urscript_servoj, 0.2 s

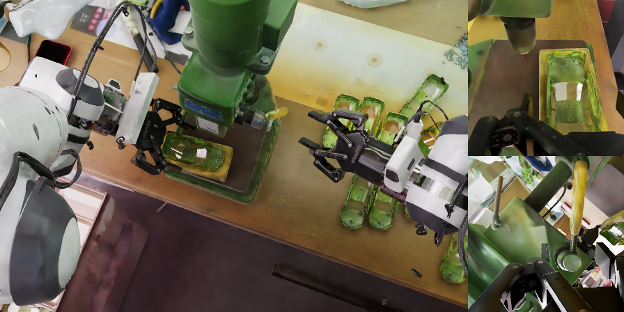R joints 12 -11 -15 -165 113 121 156, 432 -147 207, 56 78 -28, -69 26 -68, 53. L joints -24 18 20 -134 -66 112 -32, 425 94 102, -23 -77 -60, -96 28 0, 87. Camera 104 0 1097, 29 0 -96, -1 -100 0
servoj([0.2112, -0.1950, -0.2587, -2.8726, 1.9797, 2.1042, 2.7272]) # right
rq_move(102) # right
servoj([-0.4245, 0.3207, 0.3550, -2.3303, -1.1477, 1.9552, -0.5521]) # left
rq_move(1) # left

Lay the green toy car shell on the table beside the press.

servoj([0.1760, -0.3024, -0.2809, -2.9131, 1.8816, 2.1293, 2.7465]) # right
rq_move(105) # right
servoj([-0.4247, 0.3274, 0.3405, -2.3316, -1.1748, 1.9442, -0.5439]) # left
rq_move(0) # left
